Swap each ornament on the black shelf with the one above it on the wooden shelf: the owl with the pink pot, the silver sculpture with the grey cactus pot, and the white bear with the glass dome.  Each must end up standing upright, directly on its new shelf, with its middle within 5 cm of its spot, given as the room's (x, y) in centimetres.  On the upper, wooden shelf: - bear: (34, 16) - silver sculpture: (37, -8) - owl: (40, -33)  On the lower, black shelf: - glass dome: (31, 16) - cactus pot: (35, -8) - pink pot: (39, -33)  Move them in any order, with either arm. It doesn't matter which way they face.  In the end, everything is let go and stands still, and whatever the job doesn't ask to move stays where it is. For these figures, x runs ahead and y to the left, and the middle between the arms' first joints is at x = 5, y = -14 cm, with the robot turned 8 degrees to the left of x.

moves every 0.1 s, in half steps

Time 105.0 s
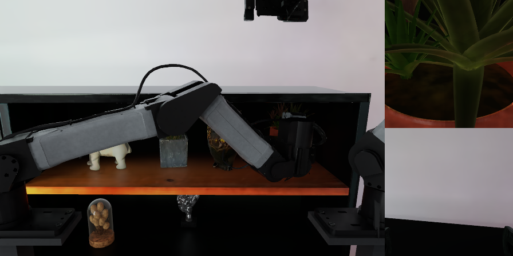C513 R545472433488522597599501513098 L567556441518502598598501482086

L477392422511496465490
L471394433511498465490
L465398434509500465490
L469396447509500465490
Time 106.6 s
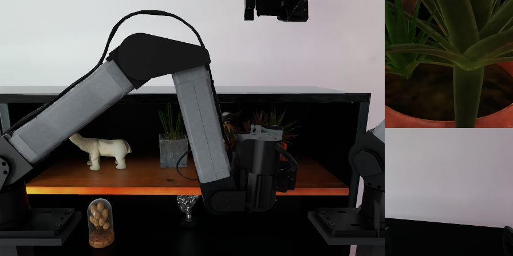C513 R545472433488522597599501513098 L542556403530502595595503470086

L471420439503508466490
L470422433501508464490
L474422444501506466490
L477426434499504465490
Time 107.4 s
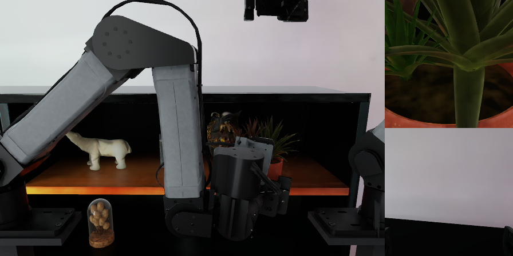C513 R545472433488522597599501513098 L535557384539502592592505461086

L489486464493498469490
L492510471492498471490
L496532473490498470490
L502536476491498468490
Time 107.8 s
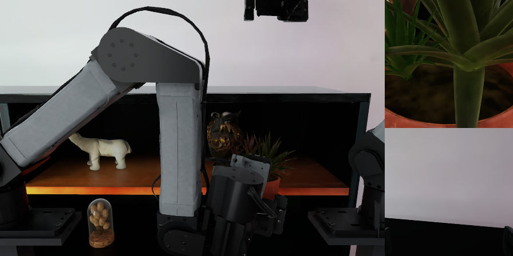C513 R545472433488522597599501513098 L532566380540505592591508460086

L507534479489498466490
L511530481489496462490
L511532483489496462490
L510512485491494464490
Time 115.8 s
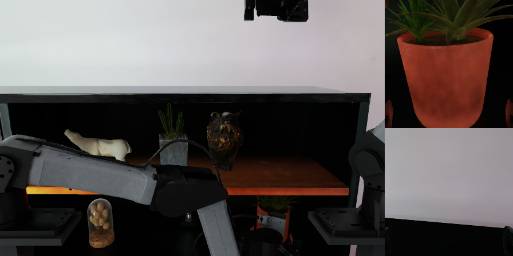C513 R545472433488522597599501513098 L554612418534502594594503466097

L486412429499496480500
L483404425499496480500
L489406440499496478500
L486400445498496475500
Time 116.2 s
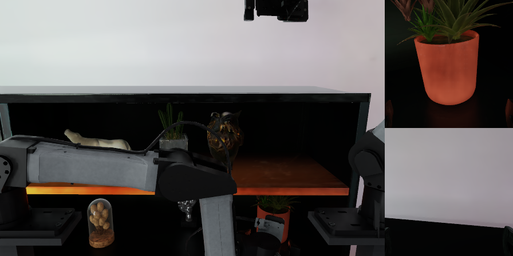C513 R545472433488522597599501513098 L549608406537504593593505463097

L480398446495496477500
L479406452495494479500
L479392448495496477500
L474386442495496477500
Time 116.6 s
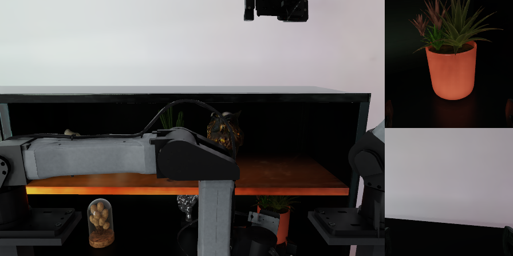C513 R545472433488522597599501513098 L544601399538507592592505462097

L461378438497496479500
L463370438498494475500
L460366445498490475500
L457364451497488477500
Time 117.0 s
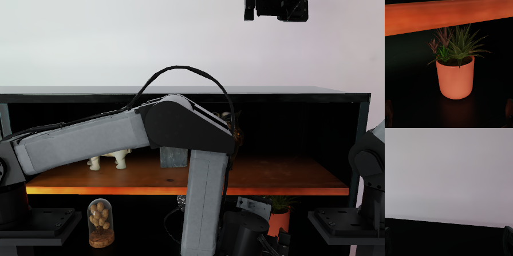C513 R545472433488522597599501513098 L537587390540507591592504460098

L450358466501484480500
L447358478502484484500
L442368510504480486500
L436376533504476488500
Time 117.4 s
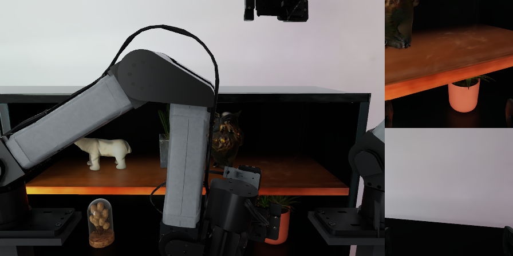C513 R545472433488522597599501513098 L530570387536505593593502464098

L442394552501476490500
L444408566501476492500
L458430552501480492500
L464442551501484494500
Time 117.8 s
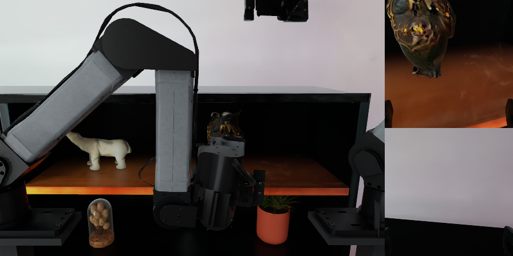C513 R545472433488522597599501513098 L523560397526504596596500474098

L469448546501486496500
L472448540501488494500
L478446541501492492500
L485454534501496492500
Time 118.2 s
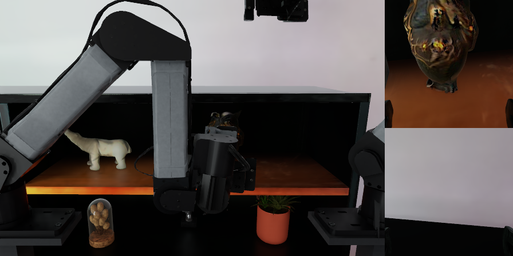C513 R545472433488522597599501513098 L519556405521504598598501479098

L487456530501498494500
L493460517501500492500
L496464514501502494500
L496468512499504496500
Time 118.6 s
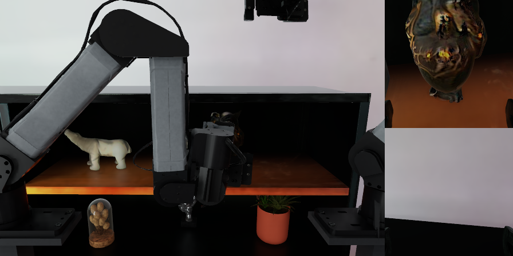C513 R545472433488522597599501513098 L518555408521504598598501479098

L494470511
L495474505501500496500
L498480500501498496500
L497486495
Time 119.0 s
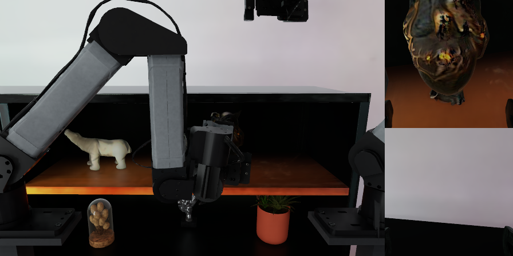C513 R545472433488522597599501513098 L518555410523505597597503477098

L497492495500498498500
L497492495
L497492495
L497492495
L496492497
L497490495
L497490495
L494490497
L496490497
L497490495
L494490497
L494490497
L494490497
L494490497
L494490497
L496490497
L497490495
L496490497
L496490497
L496490499
L496490499
L496490499
L496490497
L496490497
L496490499
L496492499
L496490499
L501486510501496496500
L505482523501496492500
L508492540501496496500
L508504556
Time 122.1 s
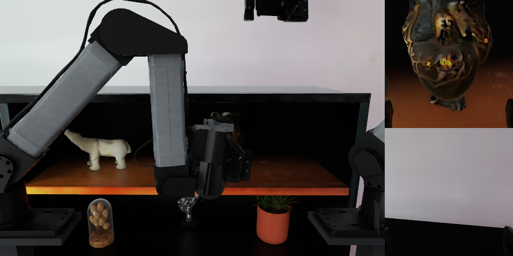C513 R545472433488522597599501513098 L519554414521505598598501479098

L509510562502498502500
L514514559
L518508555501504504500
L521502550502506502500
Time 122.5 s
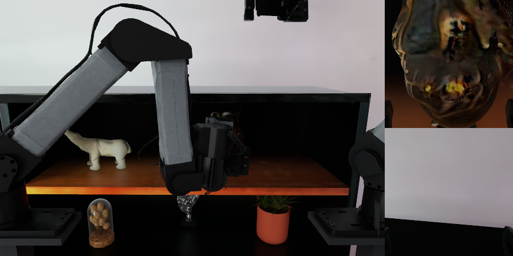C513 R545472433488522597599501513098 L519556423518504598598502482098

L519502535500506502500
L516508529499506504500
L515508524499506504500
L513508524
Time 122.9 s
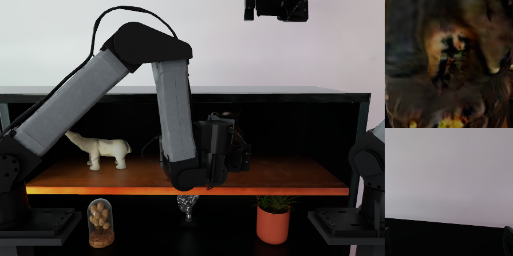C513 R545472433488522597599501513098 L521555429520504598598502480098

L509506524
L509506520
L510506514
L509506507
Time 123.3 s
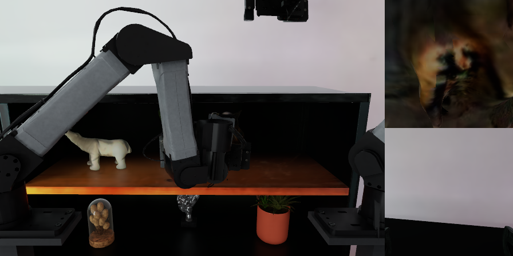C513 R545472433488522597599501513098 L522555431520504598598502480098

L506506503500504502460
L504506503502504502460
L502506502502502500460
L499506504502500500460
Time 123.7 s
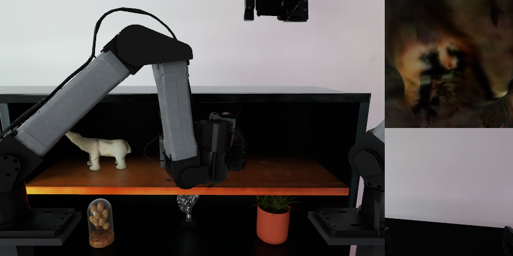C513 R545472433488522597599501513098 L522556431521504598598502479077

L499504504500500502460
L501504504500500502460
L499496504500500500490
L499488504500500498490
L499488504
L500488502
L499490504
L499488504
L499488504
L499488504
L499488504
L499488504
L500490502
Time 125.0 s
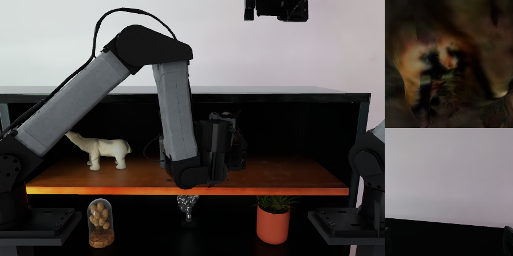C513 R545472433488522597599501513098 L522556431521504598598502479077

L500490502
L500490502
L500490502
L500490502
L500490502
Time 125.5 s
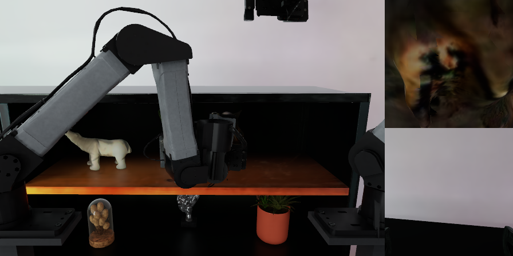C513 R545472433488522597599501513098 L522556431522504598598503478077

L498490502
L498490502
L498490502
L498490502
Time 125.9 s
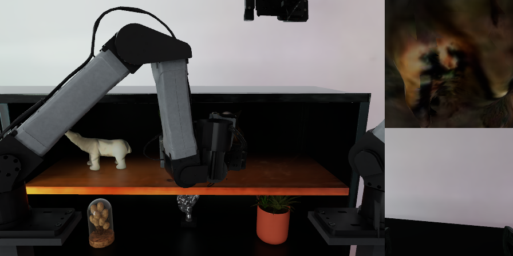C513 R545472433488522597599501513098 L522555431522505597597503478077

L498490500
L498490500
L500492500
L500492500
L500492500
L500492500
L500492500
L513444496507498483490
L527398494510496471490
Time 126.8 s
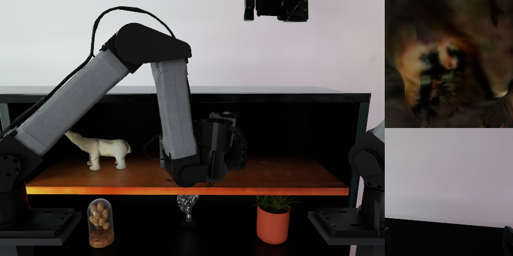C513 R545472433488522597599501513098 L522555431522505597597503478077

L552414491510496475490
L574438491507496479490
L597466488504498484490
L599492484501500492490
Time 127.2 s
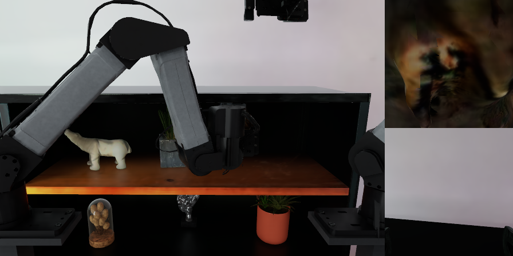C513 R545472433488522597599501513098 L529548432519502598598498481077

L500500500500500500490
L500500500500500500490
L469510489
L494496497
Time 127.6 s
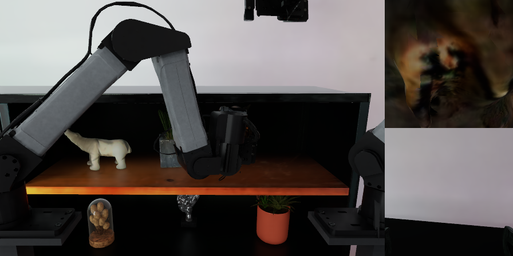C513 R545472433488522597599501513098 L527552431519505598598504481077

L510478499504500488490
L512476498504502488490
L512476498504502488490
L528482490504502488490
L545488484504500486490
L571488482506498487490
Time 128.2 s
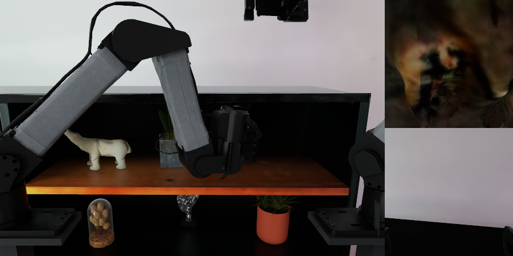C513 R545472433488522597599501513098 L529550432518504598598503482077

L589492483506498489490
L598506482503500494490
L597514488
L593514500
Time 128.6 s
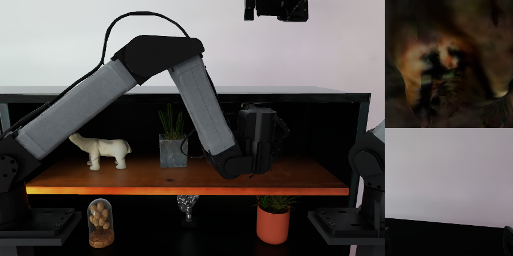C513 R545472433488522597599501513098 L544549431518502598598498482077

L586512505
L563512501
L555514498
L551518495500502500490
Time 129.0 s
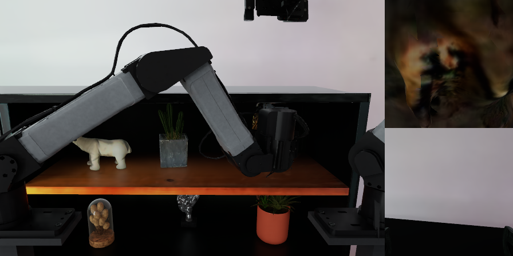C513 R545472433488522597599501513098 L554549433517502599599499483077

L553516496500504498490
L546514493500506498490
L540516492500506498490
L537514493501506496490
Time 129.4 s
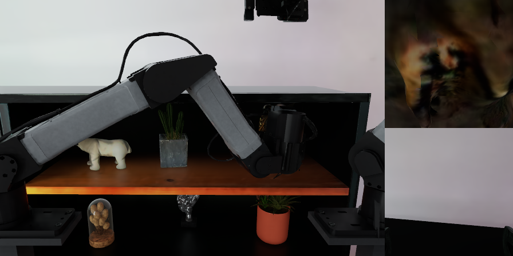C513 R545472433488522597599501513098 L558551434517503599599501483077

L535514493501506496490
L525516494
L519518495500504500490
L513518496
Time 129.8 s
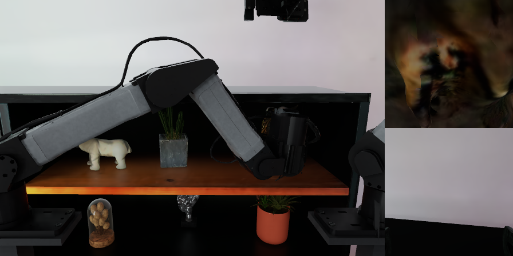C513 R545472433488522597599501513098 L559553434517504598598503483077

L512516498500504500490
L515512494
L515510492
L515508492501504494490
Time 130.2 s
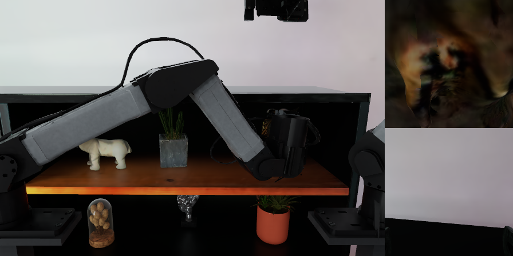C513 R545472433488522597599501513098 L559554434518505598598504482077

L515506492501502494490
L513506494501502494490
L513504494503502494490
L515504492503504492490
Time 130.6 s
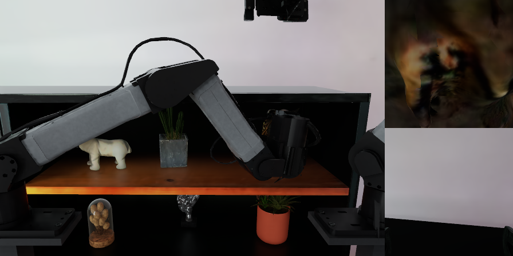C513 R545472433488522597599501513098 L559555434518505598598505482077

L515504492503504492490
L515502492503504492490
L515502492503502492490
L515500494503502492490
L515500494503502492490
L515498494503502490490
L515498494503502490490
L515498492503502490490
L515498494503502490490
L515496494503502490490
L515496492503502490490
L515496494503502490490
L515496492503502490490
L515496492503502490490
L515496494503502490490
L515496494503502490490
L515496492503502490490
L515496494503502490490
L515504494503502490490
L515512494503502490490
L515512494503502490490
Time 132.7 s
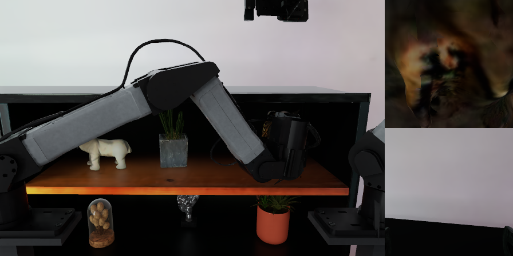C513 R545472433488522597599501513098 L560555434518505598598505481077

L515510492503502492490
L513510492501502492522
L513510492501502494522
L513510492501502494520
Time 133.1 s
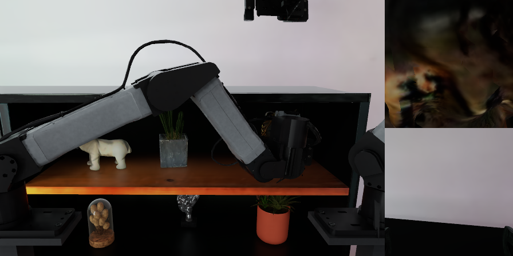C513 R545472433488522597599501513098 L560554435518504598598502481097

L509520491
L507528491
L507530491
L500518472499504508500
